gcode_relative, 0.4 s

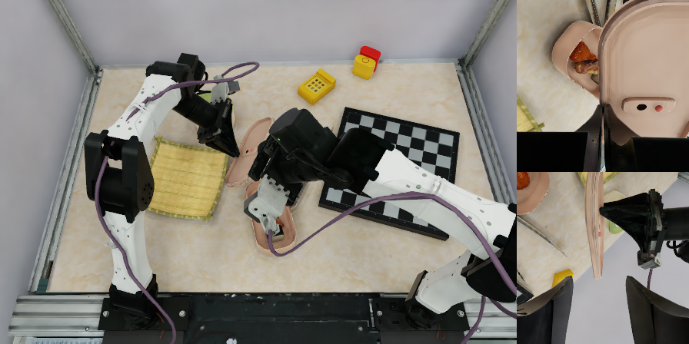R 253 17 272, 33 56 -76, 30 70 65, 50. L 340 100 161, -13 -71 -69, -23 -66 72, 2. Camera -160 15 960, 48 3 -88, 1 -100 -4

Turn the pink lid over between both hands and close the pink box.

T1 G91 G1 X-0.4 Y0.2 Z-0.1 A0.0 B0.0 C0.0 S49.6
T2 G91 G1 X-0.4 Y0.0 Z0.0 A0.0 B0.0 C-0.3 S0.0
